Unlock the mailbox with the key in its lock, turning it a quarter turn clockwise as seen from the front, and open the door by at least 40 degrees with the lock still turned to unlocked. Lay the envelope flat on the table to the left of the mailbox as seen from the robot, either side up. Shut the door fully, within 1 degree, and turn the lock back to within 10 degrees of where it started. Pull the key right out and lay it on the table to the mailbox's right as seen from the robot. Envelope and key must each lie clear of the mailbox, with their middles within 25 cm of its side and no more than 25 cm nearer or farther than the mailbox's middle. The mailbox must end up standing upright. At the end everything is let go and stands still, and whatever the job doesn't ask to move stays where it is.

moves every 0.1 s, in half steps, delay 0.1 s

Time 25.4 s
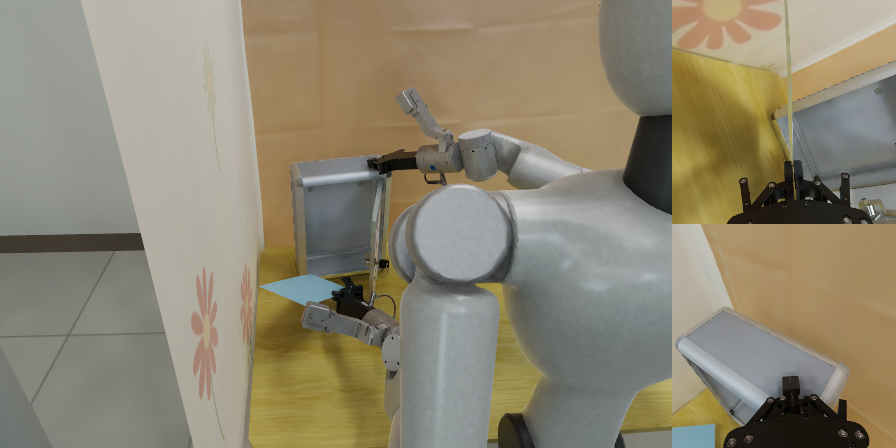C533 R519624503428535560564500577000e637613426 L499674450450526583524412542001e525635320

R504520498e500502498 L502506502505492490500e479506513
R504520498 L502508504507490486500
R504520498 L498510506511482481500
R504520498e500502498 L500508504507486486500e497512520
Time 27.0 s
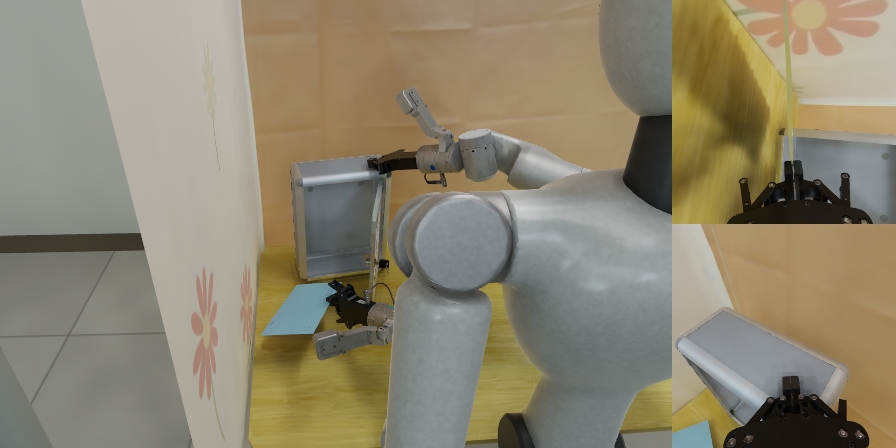C533 R519624503428535560564500577000e637613426 L496678451436533569480406526001e522641331

R504520498e500502498 L496502504e485502511
R504520498 L488506503505490490500
R504520498e500502498 L490504505505490490500e503506512
R504520498e500502498 L496500504e487502511
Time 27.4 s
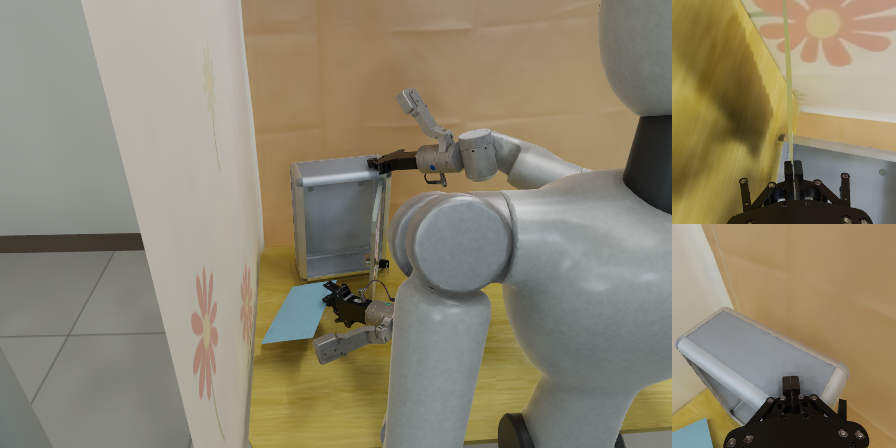C533 R519624503428535560564500577000e637613426 L494679451434535566472406521001e523642333

R504520498 L486506503505492492500
R504520498 L486506505505492492500
R504520498 L494502504
R504520498
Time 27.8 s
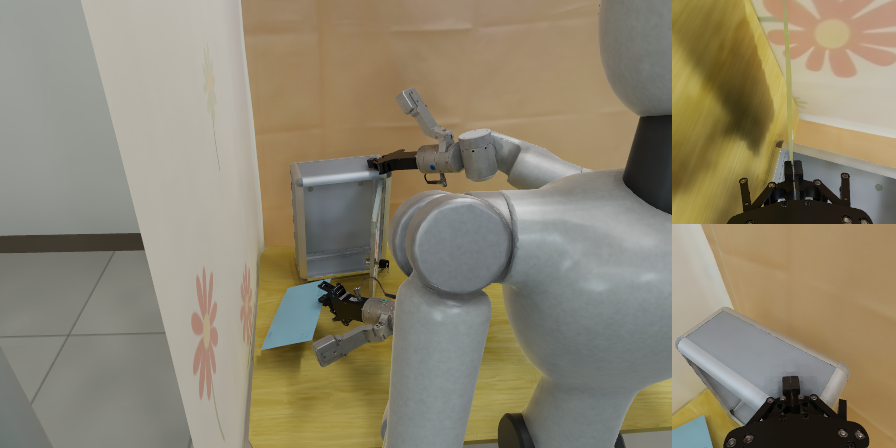C533 R519624503428535560564500577000e637613426 L492679452432537564466407517001e523643334

R504520498
R504520498
R504520498
R504520498
R504520498
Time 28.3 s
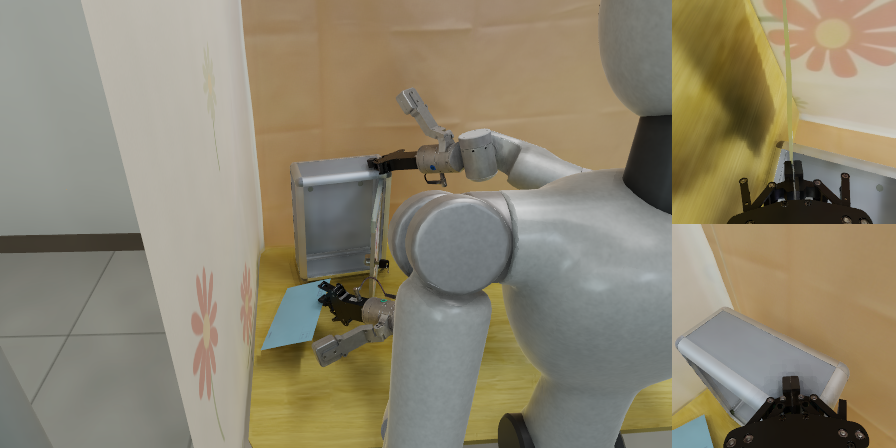C533 R519624503428535560564500577000e637613426 L492679452432537564466407517001e523643335

R504520498 L478500505
R504520498 L453500507
R504520498e502502498 L464498504e484498501
R504520498 L480504501508496497500e516500497
R504520498e500502498 L492506501508496495500e510500499
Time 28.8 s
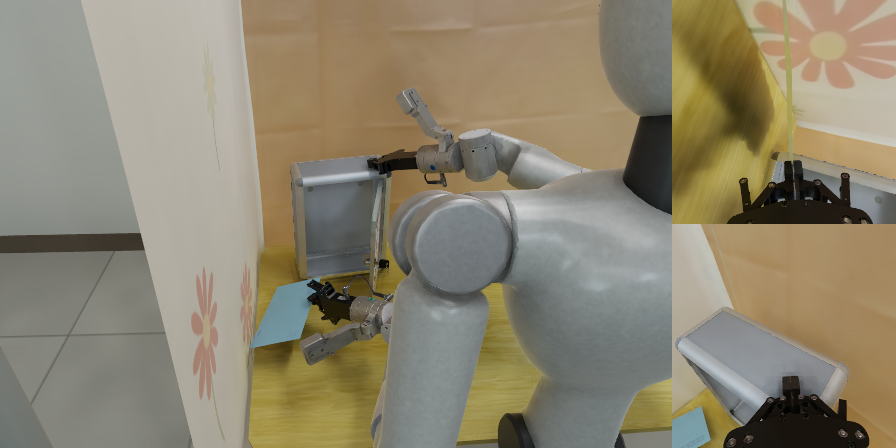C533 R519624503428535560564500577000e637613426 L486679453432536564466407516001e521643335

R504520498e500502498 L494508494e490500501
R504520498 L490506499506496496500
R504520498e500502498 L492504501508496497500e504502502
R504520498 L488510499509492491500
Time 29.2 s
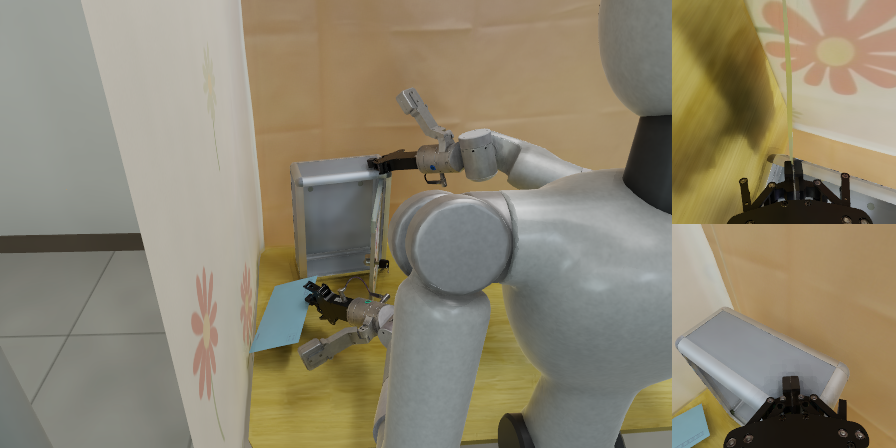C533 R519624503428535560564500577000e637613426 L484680453431535564463408510001e522643335

R504520498e500502498 L492506501504494494500e502502504
R504520498e500502498 L496502500e488500505
R504520498 L492506501506494494500
R504520498e500502498 L492506501506496494500e506502502
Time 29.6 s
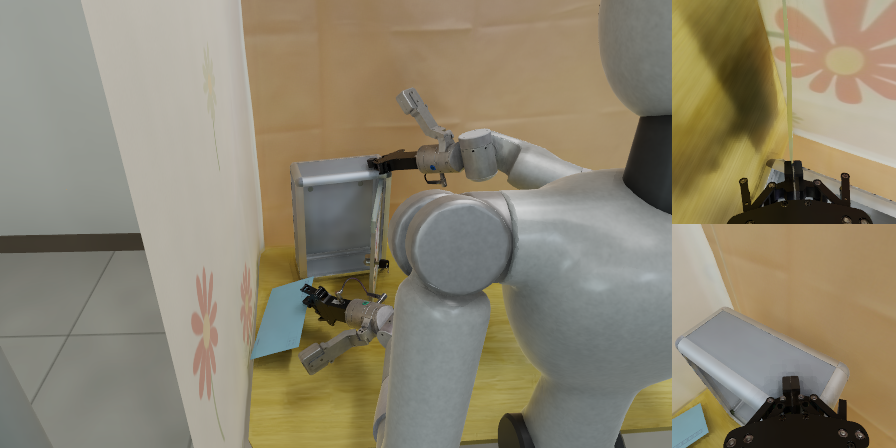C533 R519624503428535560564500577000e637613426 L483682453430535563459409505001e522643336

R504520498 L492510499505494492500
R504520498e500502498 L494506500502496496500e502502504
R504520498 L492508499502494494500
R504520498 L492508499502494494500
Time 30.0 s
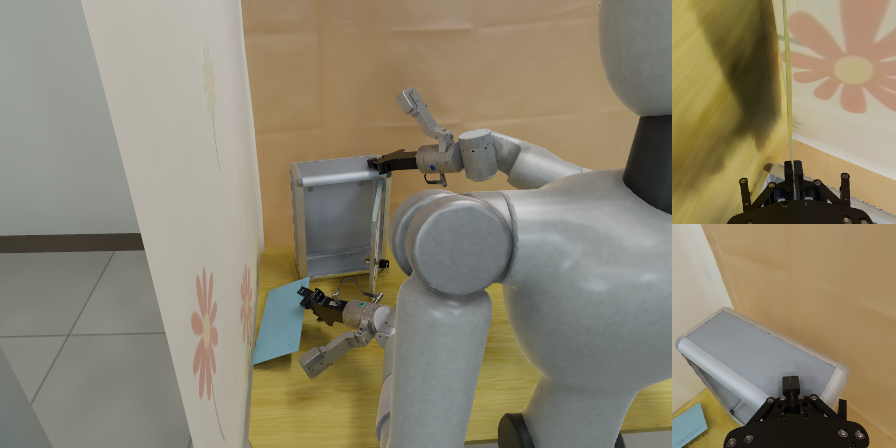C533 R519624503428535560564500577000e637613426 L482683453430536561455411501001e524644337

R504520498e500502498 L496504502e498502506
R504520498 L498504502500498498500
R504520498 L498504500500498500540
R504520498 L498506498500498500540
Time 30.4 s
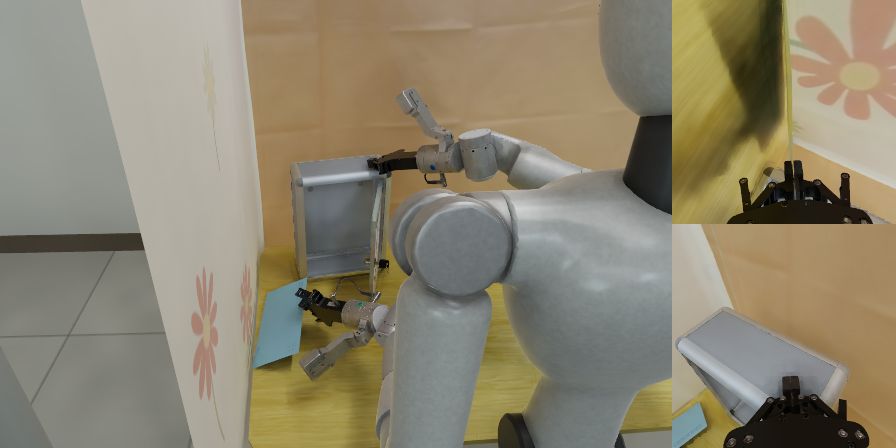C533 R519624503428535560564500577000e637613426 L481684454429537560453412498005e524644338

R504520498 L498508500500500498537
R504520498 L498506500500500498517
R504520498 L510502499502506504505
R504520498 L522502499505514510500
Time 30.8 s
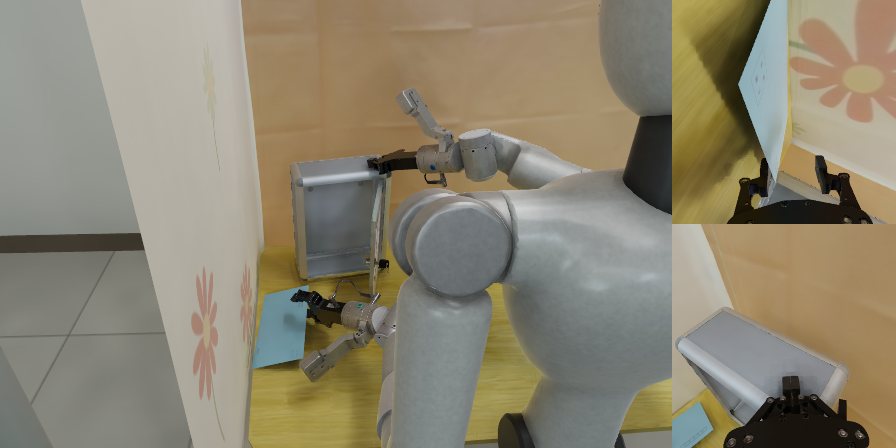C533 R519624503428535560564500577000e637613426 L481685454429537560453412498046e524644338

R504520498 L536500496507524516500
R504520498 L545496493509528521500
R504520498 L558478476511530523500
R504520498 L571462460511532523500
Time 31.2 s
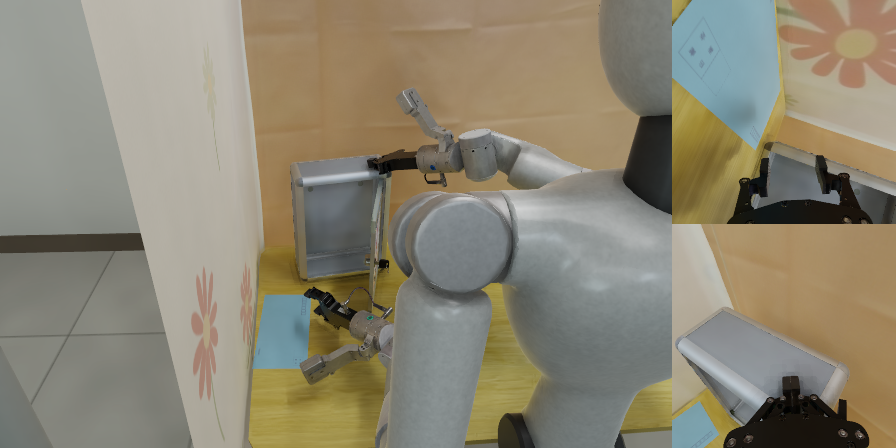C533 R519624503428535560564500577000e637613426 L489682454436523574464407498046e522642332

R504520498 L546474471505520512500
R504520498 L515494489
R504520498 L500496500
R504520498
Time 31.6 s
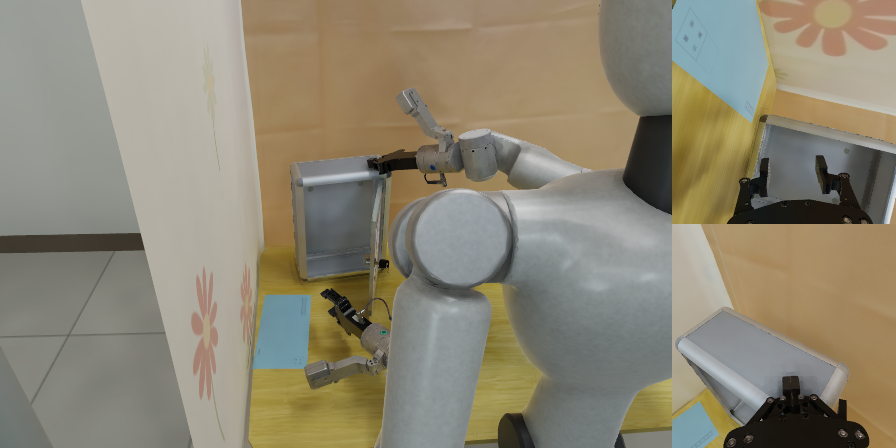C533 R519624503428535560564500577000e637613426 L496678449444516581472404499046e520638325

R504520498
R504520498
R504520498
R504520498
R504520498
R504520498 L531476484505512508500
R504520498 L562454468511526519500
R504520498 L577452455513532521500
